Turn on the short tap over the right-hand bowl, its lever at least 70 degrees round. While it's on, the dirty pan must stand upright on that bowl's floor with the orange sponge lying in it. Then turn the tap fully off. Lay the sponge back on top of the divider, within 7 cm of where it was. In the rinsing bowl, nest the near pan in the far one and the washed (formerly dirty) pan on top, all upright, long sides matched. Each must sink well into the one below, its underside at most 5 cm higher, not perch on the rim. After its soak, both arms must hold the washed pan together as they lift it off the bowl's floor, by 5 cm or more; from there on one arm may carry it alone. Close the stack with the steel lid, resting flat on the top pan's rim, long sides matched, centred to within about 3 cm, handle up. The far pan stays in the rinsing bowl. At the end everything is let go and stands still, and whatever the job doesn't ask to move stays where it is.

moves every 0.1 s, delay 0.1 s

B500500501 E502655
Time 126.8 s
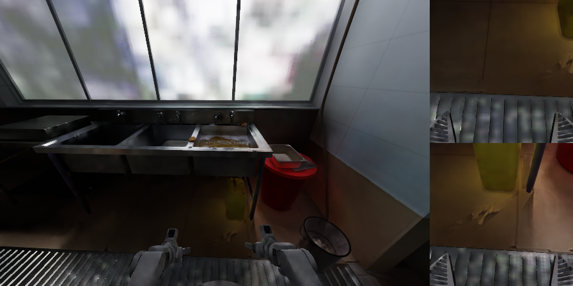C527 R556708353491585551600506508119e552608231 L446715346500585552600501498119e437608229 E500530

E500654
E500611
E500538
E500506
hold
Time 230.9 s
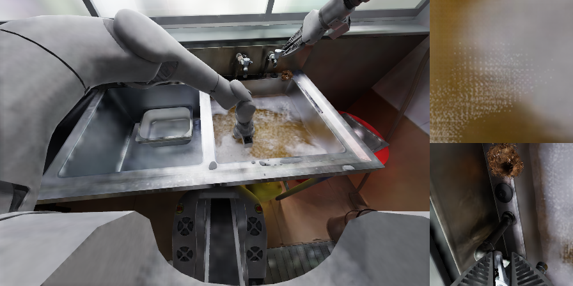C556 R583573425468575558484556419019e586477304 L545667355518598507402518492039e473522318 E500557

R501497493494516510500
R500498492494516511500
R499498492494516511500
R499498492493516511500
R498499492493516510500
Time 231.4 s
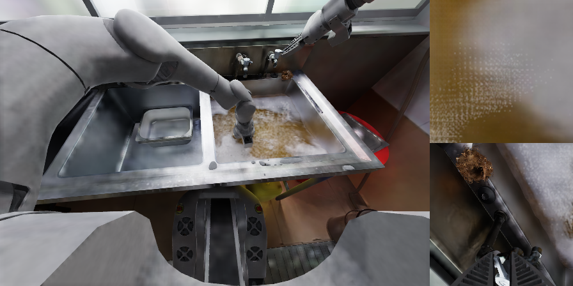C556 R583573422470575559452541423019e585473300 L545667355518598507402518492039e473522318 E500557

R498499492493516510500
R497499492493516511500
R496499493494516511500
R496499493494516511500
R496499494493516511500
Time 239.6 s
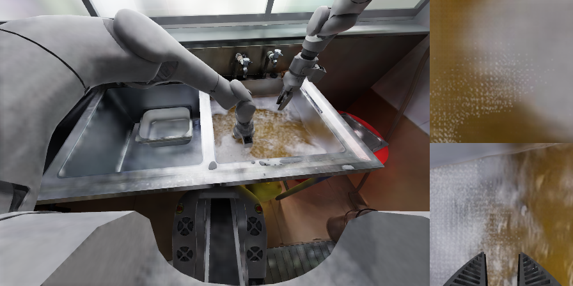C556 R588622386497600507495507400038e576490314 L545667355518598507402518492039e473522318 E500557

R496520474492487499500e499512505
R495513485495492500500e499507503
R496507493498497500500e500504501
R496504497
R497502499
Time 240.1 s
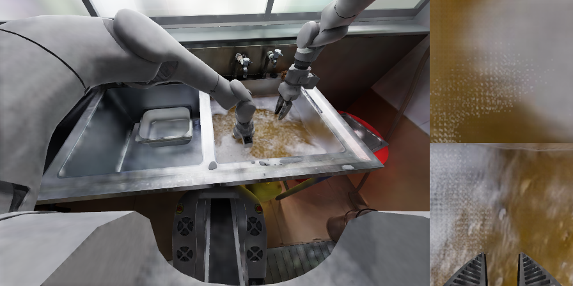C556 R587629378499600497511497401038e575495316 L545667355518598507402518492039e473522318 E500557

R498500501
R497501501
R497501501
R498500501
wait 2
R499504501
R499508501
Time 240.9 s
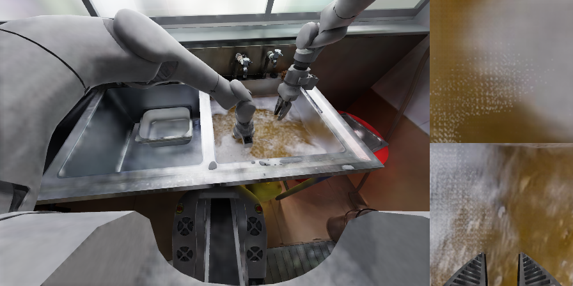C556 R586629378499600497511497401038e575495316 L545667355518598507402518492039e473522318 E500557

R500512499
R500512499
R499512499
R499512499
R499513499
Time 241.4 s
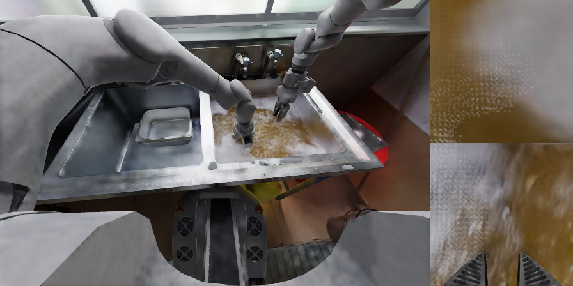C556 R587633379499600497511497401038e576498317 L545667355518598507402518492039e473522318 E500557

R499513499
R498512499
R498512500
R498512500
R498512499
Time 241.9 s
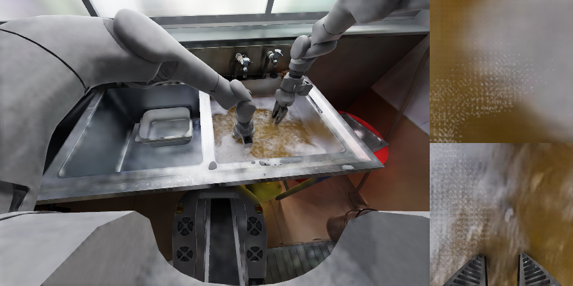C556 R587638379499600497511497401038e576502318 L545667355518598507402518492039e473522318 E500557

R498512499
R497512500e496511503
R497513500e496511503
R498513498
R498512499
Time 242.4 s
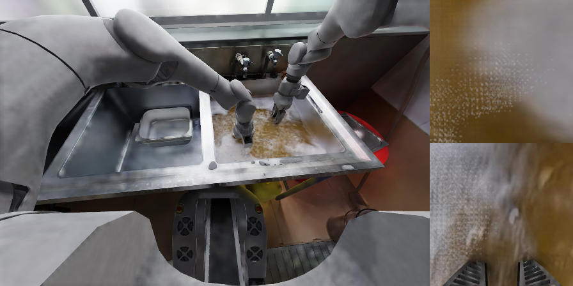C556 R586644380499600497511497401038e576506319 L545667355518598507402518492039e473522318 E500557

R498512500
R499512499
R500512499
R500512500
R500512500500500501500
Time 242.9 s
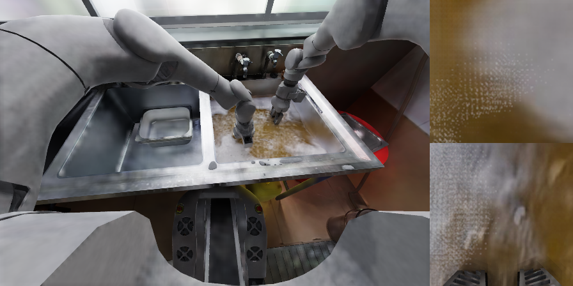C556 R586648380499600497511497401038e576511320 L545667355518598507402518492039e473522318 E500557

R499512499
R498512499
R498512499
R498512499
R499512499
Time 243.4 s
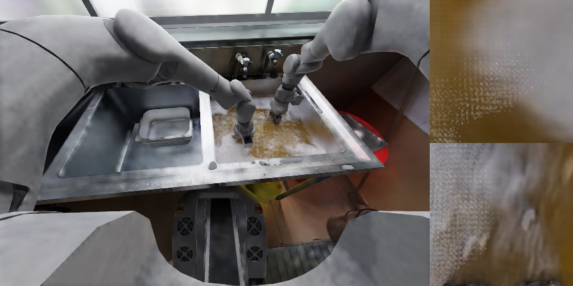C556 R586653381499600497512497401038e577515320 L545667355518598507402518492039e473522318 E500557

R499512499
R498511498
R498510498
R498510499
R498509498
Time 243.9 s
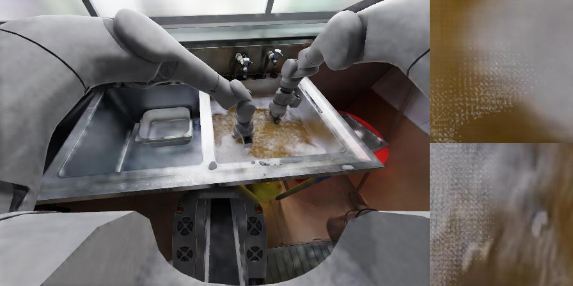C556 R586657381499600498512498401038e578519320 L545667355518598507402518492039e473522318 E500557

R497508497
R497507497
R498507498
R498507498
R498506497
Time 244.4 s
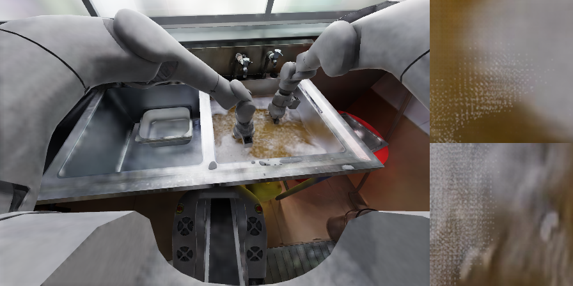C556 R586660382499600498512498401038e578523320 L545667355518598507402518492039e473522318 E500557

R498506497
R498505498
R498505498
R498505498
R498505497
